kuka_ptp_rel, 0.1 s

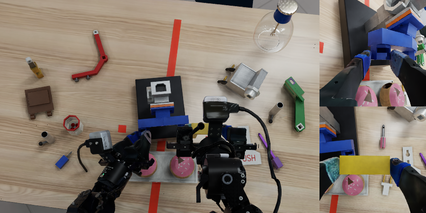R joints -4 21 -27 118 11 -27 -66, 276 -96 150, 61 9 -79, 11 -99 -2, 62. L joints 17 -10 26 81 -49 -6 -12, 265 39 81, 88 -35 -32, -4 -73 69, 26. Camera 60 -25 895, 32 4 -95, 12 -99 0

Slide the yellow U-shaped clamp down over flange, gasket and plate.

R: PTP_REL {A1 2.07, A2 -2.96, A3 -0.89, A4 -0.94, A5 -2.56, A6 0.89, A7 -2.76}
R: GRIP(47.7)
L: GRIP(12.4)
